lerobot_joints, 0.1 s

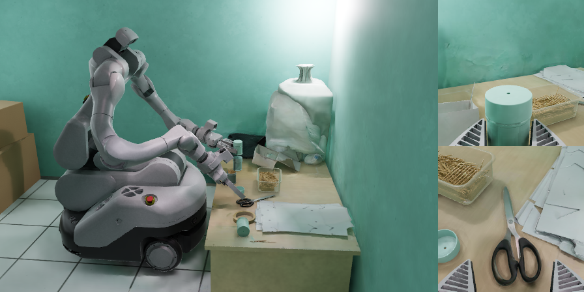R joints -42 -49 -33 -125 70 -52 -34, 501 -95 63, 59 28 -76, 45 -90 1, 86. L joints 86 61 14 -93 -49 -34 -9, 475 296 115, 88 -42 -20, -43 -90 -1, 48. Camera 584 -1770 887, -9 93 -34, 100 10 0
{"right_j1.pos": -42.3, "right_j2.pos": -49.0, "right_j3.pos": -33.5, "right_j4.pos": -125.0, "right_j5.pos": 69.6, "right_j6.pos": -52.0, "right_j7.pos": -34.3, "right_grip.pos": 72, "left_j1.pos": 85.7, "left_j2.pos": 61.1, "left_j3.pos": 13.6, "left_j4.pos": -93.5, "left_j5.pos": -48.6, "left_j6.pos": -34.0, "left_j7.pos": -9.3, "left_grip.pos": 40}

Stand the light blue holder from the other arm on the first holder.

{"right_j1.pos": -41.2, "right_j2.pos": -48.1, "right_j3.pos": -33.3, "right_j4.pos": -123.6, "right_j5.pos": 70.9, "right_j6.pos": -53.4, "right_j7.pos": -34.9, "right_grip.pos": 73, "left_j1.pos": 86.3, "left_j2.pos": 61.0, "left_j3.pos": 13.4, "left_j4.pos": -93.7, "left_j5.pos": -49.0, "left_j6.pos": -34.0, "left_j7.pos": -8.7, "left_grip.pos": 27}
